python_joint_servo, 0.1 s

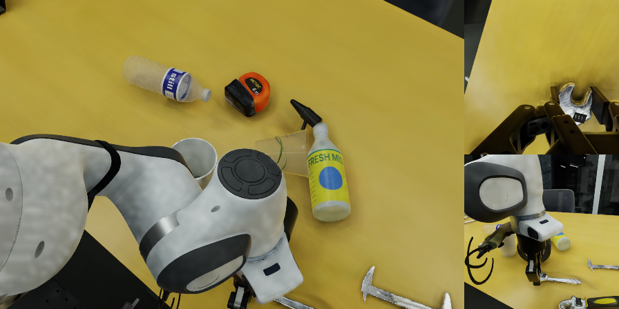R joints -31 -23 36 -165 22 145 48, 340 -3 12, 1 -1 -100, 89 45 0, 39. Camera 124 -171 796, 41 38 -83, 69 -73 0
arm.servo_j([-0.541, -0.406, 0.624, -2.885, 0.375, 2.530, 0.845])
arm.gripper.move(0.039)

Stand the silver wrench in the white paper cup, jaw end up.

arm.servo_j([-0.455, -0.571, 0.566, -2.919, 0.433, 2.377, 0.826])
arm.gripper.move(0.000)
